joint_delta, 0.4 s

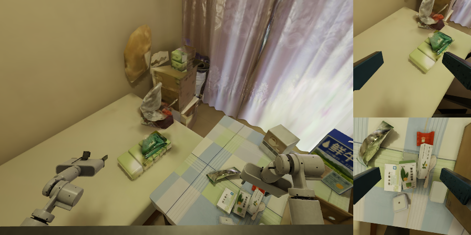R joints -89 90 93 -113 -6 104 27, 367 -352 186, 18 -11 -98, -53 -85 0, 94. L joints -82 -89 105 -98 20 43 -21, 530 417 188, 76 1 -65, -2 -100 -4, 94. Torso joints 425. Base. Camera 57 -2 949, 71 0 -71, 0 -100 0

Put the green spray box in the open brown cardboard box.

R457470423564509382566500 B500500500
